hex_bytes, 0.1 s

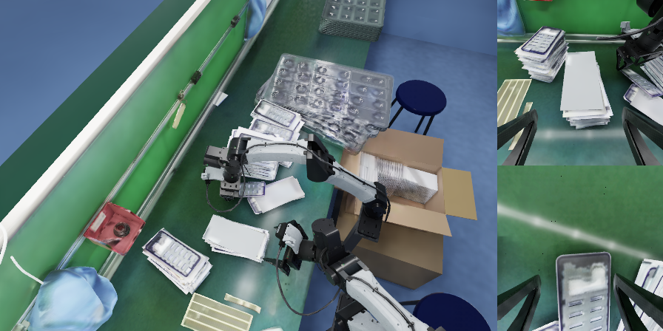R -75 1028 596, -17 99 0, 3 0 100, 84. L 73 905 335, -83 45 33, 35 -4 94, 97. Camera 1075, 0 83 56, 100 0 0

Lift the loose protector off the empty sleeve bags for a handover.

7F38068348087F9801226800800800800800800000
